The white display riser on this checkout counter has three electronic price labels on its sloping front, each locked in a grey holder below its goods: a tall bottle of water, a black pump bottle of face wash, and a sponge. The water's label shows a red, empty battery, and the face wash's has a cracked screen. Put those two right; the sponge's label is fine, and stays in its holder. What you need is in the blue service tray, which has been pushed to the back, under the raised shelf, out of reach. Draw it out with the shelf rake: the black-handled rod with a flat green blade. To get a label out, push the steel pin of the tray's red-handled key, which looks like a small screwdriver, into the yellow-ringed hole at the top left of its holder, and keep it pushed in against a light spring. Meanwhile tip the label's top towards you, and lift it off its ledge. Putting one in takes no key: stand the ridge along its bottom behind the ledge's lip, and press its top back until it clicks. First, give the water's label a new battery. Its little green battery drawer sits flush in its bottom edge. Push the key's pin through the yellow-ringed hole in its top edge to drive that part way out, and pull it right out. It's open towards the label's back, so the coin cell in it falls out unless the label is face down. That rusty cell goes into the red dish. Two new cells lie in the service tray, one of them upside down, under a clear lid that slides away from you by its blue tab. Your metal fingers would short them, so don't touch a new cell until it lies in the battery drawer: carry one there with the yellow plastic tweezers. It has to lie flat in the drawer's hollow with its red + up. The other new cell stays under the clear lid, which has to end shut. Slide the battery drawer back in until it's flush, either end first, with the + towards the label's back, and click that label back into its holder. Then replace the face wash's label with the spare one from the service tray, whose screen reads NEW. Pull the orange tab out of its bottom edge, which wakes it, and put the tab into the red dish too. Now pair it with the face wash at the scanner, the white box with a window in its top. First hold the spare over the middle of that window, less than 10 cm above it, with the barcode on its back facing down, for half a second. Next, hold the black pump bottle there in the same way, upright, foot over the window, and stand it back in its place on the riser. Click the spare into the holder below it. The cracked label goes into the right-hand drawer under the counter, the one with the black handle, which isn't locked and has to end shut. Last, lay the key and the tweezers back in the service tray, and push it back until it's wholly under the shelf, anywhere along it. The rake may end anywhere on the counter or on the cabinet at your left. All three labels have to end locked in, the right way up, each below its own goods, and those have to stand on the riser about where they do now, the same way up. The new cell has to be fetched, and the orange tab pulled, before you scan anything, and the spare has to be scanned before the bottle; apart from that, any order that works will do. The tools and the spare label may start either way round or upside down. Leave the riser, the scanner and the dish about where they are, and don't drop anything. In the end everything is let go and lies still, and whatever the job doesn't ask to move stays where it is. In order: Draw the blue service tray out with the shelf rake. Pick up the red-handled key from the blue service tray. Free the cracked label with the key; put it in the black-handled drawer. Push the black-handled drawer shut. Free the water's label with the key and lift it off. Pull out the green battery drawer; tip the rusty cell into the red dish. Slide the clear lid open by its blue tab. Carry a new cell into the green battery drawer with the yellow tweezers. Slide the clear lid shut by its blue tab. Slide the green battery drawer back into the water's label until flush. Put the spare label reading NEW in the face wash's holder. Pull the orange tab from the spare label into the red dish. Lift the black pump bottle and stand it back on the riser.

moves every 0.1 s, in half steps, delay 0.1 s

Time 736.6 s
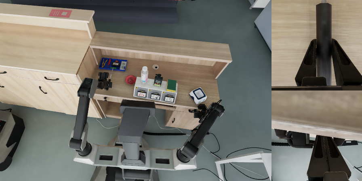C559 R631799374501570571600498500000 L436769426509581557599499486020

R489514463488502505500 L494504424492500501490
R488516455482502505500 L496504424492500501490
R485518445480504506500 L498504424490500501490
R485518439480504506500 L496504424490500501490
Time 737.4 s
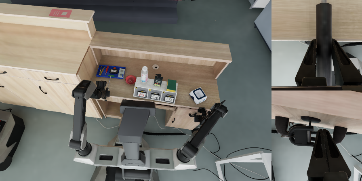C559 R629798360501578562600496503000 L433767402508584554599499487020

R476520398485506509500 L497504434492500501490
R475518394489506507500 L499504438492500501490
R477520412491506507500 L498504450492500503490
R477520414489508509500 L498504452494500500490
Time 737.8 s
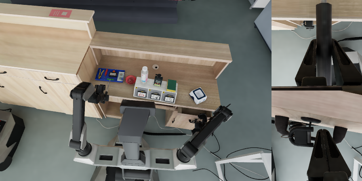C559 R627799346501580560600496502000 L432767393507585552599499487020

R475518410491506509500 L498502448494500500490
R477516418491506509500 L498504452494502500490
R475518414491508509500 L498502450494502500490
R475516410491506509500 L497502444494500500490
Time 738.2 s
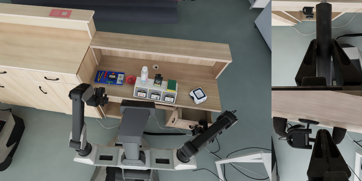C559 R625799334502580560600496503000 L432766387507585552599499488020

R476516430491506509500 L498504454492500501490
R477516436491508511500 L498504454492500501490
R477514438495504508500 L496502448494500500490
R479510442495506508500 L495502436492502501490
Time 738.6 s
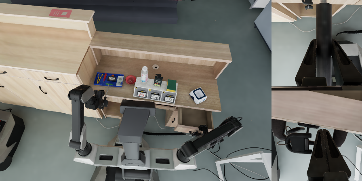C559 R623800324501580560600496504000 L431766380507586550599499488020

R479510445493508509500 L495502434492502501490
R483510465495506506500 L495500436492500501490
R486510481495506506500 L495502438492500501490
R487504491495502506500 L495502440494500500490
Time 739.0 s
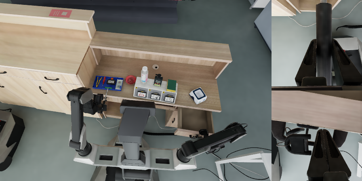C559 R622800318502581558600498501000 L430765371507587549599499488020

R490496495494502504500 L495502438494500502490
R491484491496502504500 L497488462496502502490
R493474487 L501474490502504500490
R492460477 L502444504
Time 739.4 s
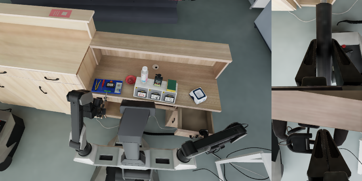C559 R622799317501583556600498500000 L430764364506588548599500488020

R494448470 L502422506502498498490
R496462480 L505438510
R500480494 L507470511506500498490
R500494500
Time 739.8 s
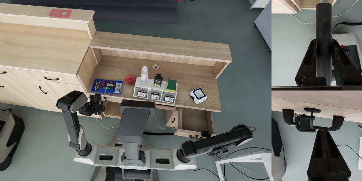C559 R621792312501583556600500499000 L430753365507587549599499488020

R498496502 L500502496
R498496502
R498496502 L500502496
hold
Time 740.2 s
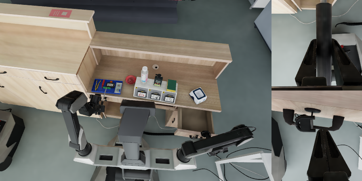C559 R621792312501583556600500499000 L430753365506587549599499488020

hold
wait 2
R499486510502500502540 L494480521506500500490
R497472518504500502540 L485460541510498499490
R496464522504498502540 L477442560516496499490
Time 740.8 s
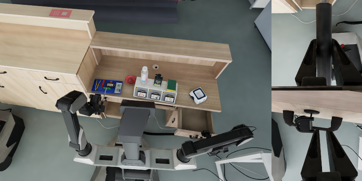C559 R622790313502582557600499498019 L429752366506587549599500488020

R484468521502496506540 L473436562516494499490
R500468520502498500540 L471436557516494499490
R503476514502498498539 L481456540512496499490
R500464520504498498522 L472442546514494501490
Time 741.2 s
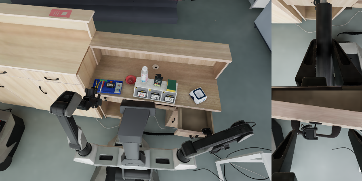C559 R620784317499581558600502499087 L424741377505582558600501490020

R496450530506498500508 L459424558514494503490
R497444532506496498500 L451414568518492501490
R496450528506496498500 L455424560516492501490
R494456525504496498500 L458438548510494501490
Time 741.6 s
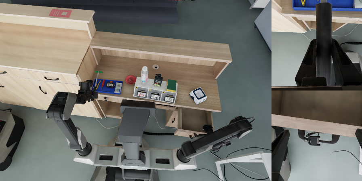C559 R619776321498579561600503500095 L417729386502578563600503494020

R495472516 L473456532508496501490
R493470517504498498500 L469458537508494499490
R490466519 L461456539506494500490
R488460523504498500500 L450446552508492501490
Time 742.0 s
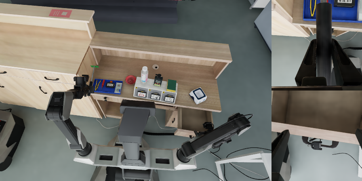C559 R617770324497578562600503500095 L411721393500575566600503496020

R493472517 L467464535506494502490
R491472515504496498500 L467470537504494500490
R483468515 L459468541502494498490
R480462520504496502500 L444458557504490500490
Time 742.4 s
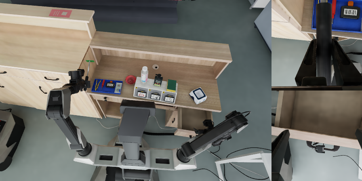C559 R615764327496577564600504501095 L405715400498574567600503500020

R487472515 L461468539504492500490
R487472515 L461474539504494498490
R481468516502498500500 L455478544500494498490
R475462518504496500500 L440472557500490498490
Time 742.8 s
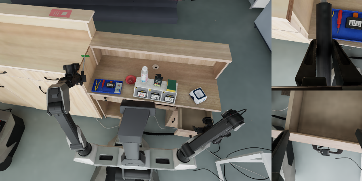C559 R611759330494576565600505503095 L397710408496574567600502504020

R485474513 L459478539502492498490
R483476513 L455482540502490498490
R477474512502498502500 L449484542498490498490
R471466514 L436480555500486498490
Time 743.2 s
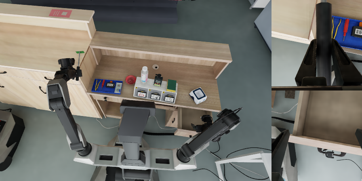C559 R608754332493575566600506504095 L389707416493575566600501510020

R483476511 L455486538500490498490
R479474512502494498500 L452486532500490498490
R469472511502496502500 L440488533498486498490
R469468515 L433486540500484500490
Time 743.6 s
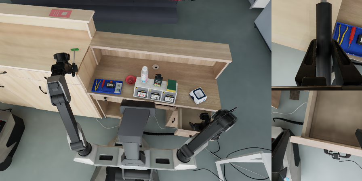C559 R602749334490574566599509505095 L380705423490577563599499517020

R461464517502494500500 L452506526500488500490
R449462518502492502500 L469520515500492500490
R444458527502492500500 L486526505
R442460531502494500500 L494528502500498502490
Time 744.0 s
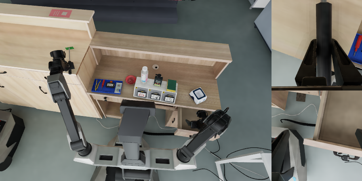C559 R594744337488575566599512505095 L374708427487577562598499522020

R443466539502494498500 L498518498500500500521
R445472545500494496500 L498504496500500500521
R446480555500494496500 L498496498502500500517
R449488560498496498500
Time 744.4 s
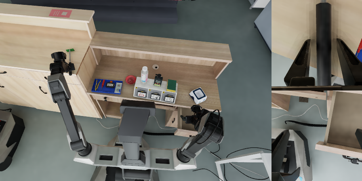C559 R585739344489576564599512503095 L374711427486577562597499522039

R451498562498496498500
R453506564498498496500
R453514562498502494500 L499470488
R453516562500502496500 L500444478
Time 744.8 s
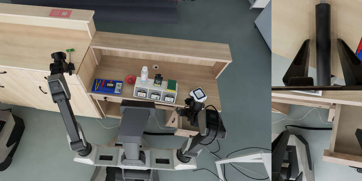C559 R579739356495577564600508499095 L375710425487578561598499522039

R452520554500500496500 L525434484500502504492
R456522548500502496500 L550444492501504508492
R463520535 L558468497498504506495
R464520531500500498500 L563502505494506502500
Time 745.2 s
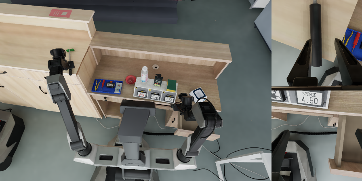C559 R571741365498576565600506496095 L381700423486578561598502521032

R466518531502504496500 L561526509492508503500
R463520533502502496500 L569540512490510503500
R461522533502502496500 L565552513488510501500
R460524531502504496500 L557560513488510501500
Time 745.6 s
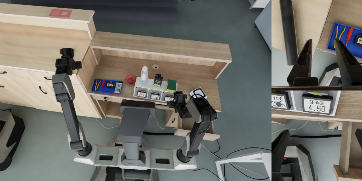C559 R566743371503574567600504492095 L393705425487581558599505515032

R460524529502502498500 L549564512488508501500
R458524526502502498500 L547568510488508499500
R458524526504504496500 L545570512488510499500
R456526524 L543572511488510499500
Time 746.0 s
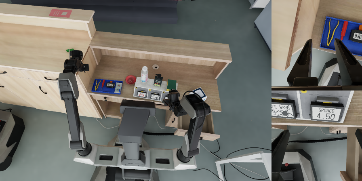C559 R560746377507572569599502488095 L401717427491585552599505509032

R455528520504502498500 L541574509488510499500
R457528520504504498500 L541572507490510499500
R455530520504502498500 L539572507490510499500
R455528520504502498500 L539574505488510499500
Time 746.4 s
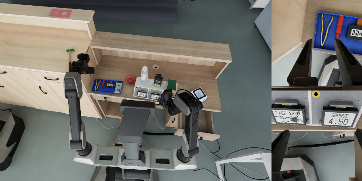C559 R552749381510569571599501485095 L408730429494588547600505503032

R455530516504502496500 L539576505490510497500
R455528516504502496500 L537574507492510497500
R455526516504502498500 L535572505492508499500
R461524517502502500500 L533572505492508499500
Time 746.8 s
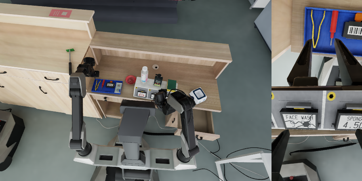C559 R545753384513567574598500483095 L414743429498591542600504497032

R467522515502502500500 L531562508496508498500
R477516512 L523544506498506498500
R479514510500502498500 L518534503498506498500
R483512509 L518530503498506498500
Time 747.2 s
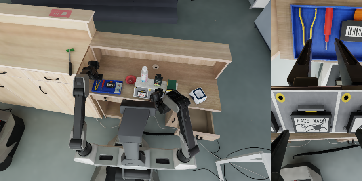C559 R541755387514565574598501481095 L418752430500592539600503493032

R483510509 L516530503
R487510507502500498500 L514528503498504500500
R489508507 L512520501
R490508505 L512516501
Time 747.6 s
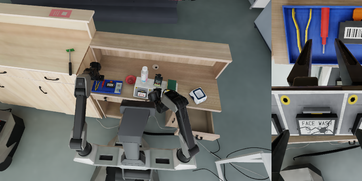C559 R538756389515565575598500480095 L420757431502592538600502490032

R491506507500502500500 L510516501500504500500
R491506507 L510518501
R490508505 L510522499
R494508502 L508514499
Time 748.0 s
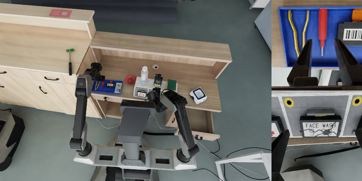C559 R537756390515564575598501480095 L421759431502592539599502489032

R496506500 L506508500
R498504500 L504504500
R498504498 L504502500
R498504498 L504504500
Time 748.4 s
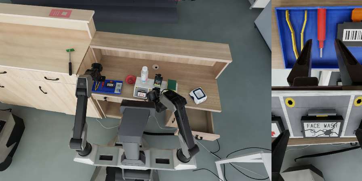C559 R536756390515564575598500480095 L422760431502592538599502489032

R498504500 L504504500
L502502500
hold
hold
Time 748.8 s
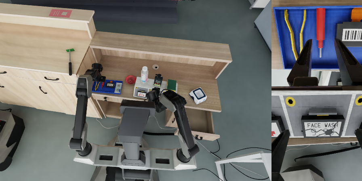C559 R536757390515564575598500480095 L422761431502592538599502488032

hold
L496522500
L494542500
L492556497496502500500
L494560495
L492544503
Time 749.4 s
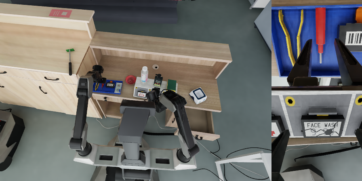C559 R536757390515564575598500480095 L422769431503593537599502487032

L493528507
L495520508
L495520508
L494514504502500500468
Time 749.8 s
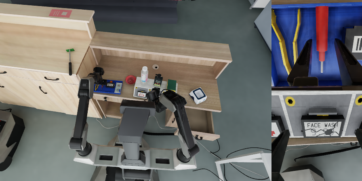C559 R536757390515564575598500480095 L422774432503593537599502487032

L494506502502500500468
L494502498500500500481
L494500498498500500485
L494500498498500500485
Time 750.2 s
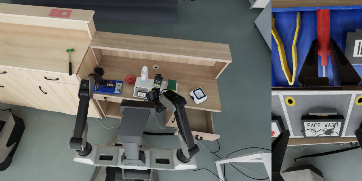C559 R536757390515564575598500480095 L422775433503592538599502487016

L494502498500498500485
L494480495
L493458487498500500490
L497440486
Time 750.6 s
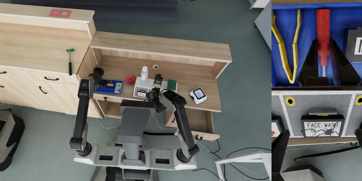C559 R536757390515564575598500480095 L422773430503593536599502487016

L503428490
L505430484
L502434476502498502490
L505458484501478492490
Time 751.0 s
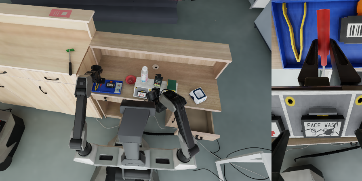C559 R536757390515564575598500480095 L421761427502593537599502488016

L508480495501460484490
L506496502500444478490
L506500500498434472490
L506498500498430470490
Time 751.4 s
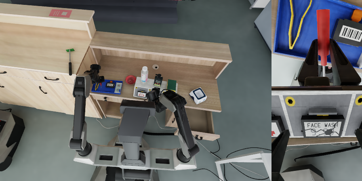C559 R536757390515564575598500480095 L421759427502593538595486528016

L504498502498428472490
L504498502498428472490
L504498502500428470490
L504496502500428470490
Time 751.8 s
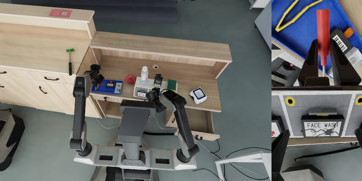C559 R536757390515564575598500480095 L421759427502593537561469573016

L504498500498428472490
L504494502500428472490
L504494502500428470490
L504494502500430470490
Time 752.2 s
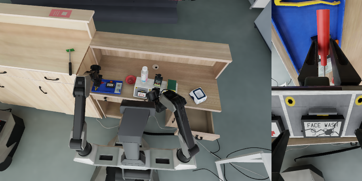C559 R536757390516564575598500480095 L421759426502593536506464593016

L504492502500430472490
L504492502500428472490
L506494503500428472490
L506494503500440476490
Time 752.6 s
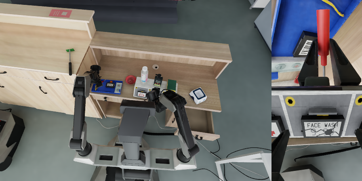C559 R536757390516564575598500480095 L421759426503593536450470581016

L506494503500452480490
L504500498497464484490
L502506494491470489490
L499508492489470489490
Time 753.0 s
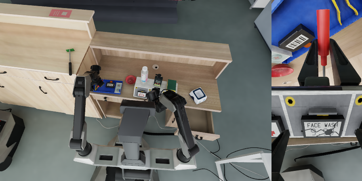C559 R536757390516564575598500480095 L421759426503594535427478565016

L500512494489468487490
L500510494489468487490
L498508494489468489490
L498508496491472491490
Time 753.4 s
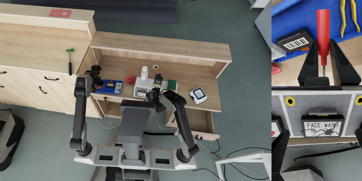C559 R536757390516564575598500480095 L421762423504597526411492545016

L498510498493478491490
L498518500498488494490
L498526500
L500526504
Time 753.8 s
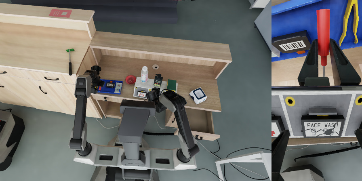C559 R536757390516564575598500480095 L420766423505597524407496536016

L502524504
L503518508
L503512512
L505518510
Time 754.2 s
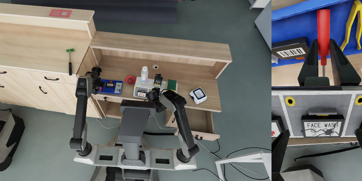C559 R536757390516564575598500480095 L420769424506597524407497536016

L507522507
L506526505
L506528505
L506530503
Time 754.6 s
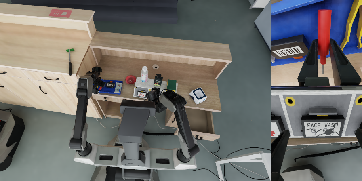C559 R536757390516564575598500480095 L421770426506597525407496535016

L506530502
L504526498496500500516
L503522494496500500516
L503516494496500500513
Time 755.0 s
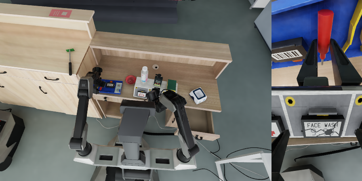C559 R536757390516564575598500480095 L421775426506597523407497535028

hold
L504498502
L504496502
L504498502
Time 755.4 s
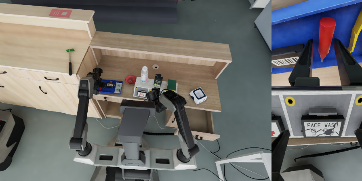C559 R536757390516564575598500480095 L421775426506597523406497535030

L502474498
L502452494
L500434498506510503500
L498432500511522509500
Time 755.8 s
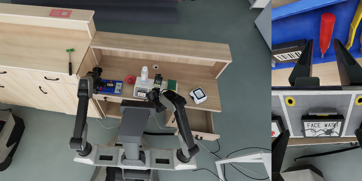C559 R536757390516564575598500480095 L421768425505597524407496538030

L500454502511528511500
L502472504511532511500
L504482504513534513500
L502484502511532513500
